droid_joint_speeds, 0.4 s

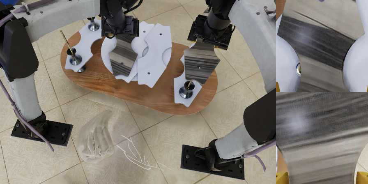R joints 20 94 94 -75 9 29, 333 -213 373, 29 -6 -95, -17 -99 1, 61. L joints -36 112 99 -59 -12 -42, 381 77 305, 38 0 -93, 12 -99 5, 76. Camera -101 -75 875, 41 8 -91, 18 -98 -1

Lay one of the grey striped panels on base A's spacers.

[0.00, 0.04, -0.02, 0.02, 0.00, 0.01, 0.47, 0.00, 0.00, 0.00, 0.00, 0.00, 0.00, 0.19]
